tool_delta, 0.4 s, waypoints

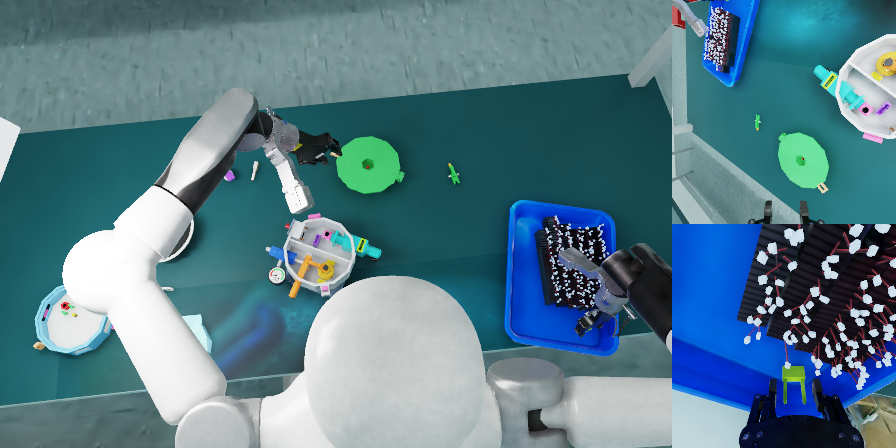R 587 1216 204, 11 97 -24, 92 0 40, 42. L -26 961 529, 57 80 18, -77 59 -23, 32. Camera 1260, -1 93 36, 100 1 0

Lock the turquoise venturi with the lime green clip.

R499499503500500500458 L500500500500500500501
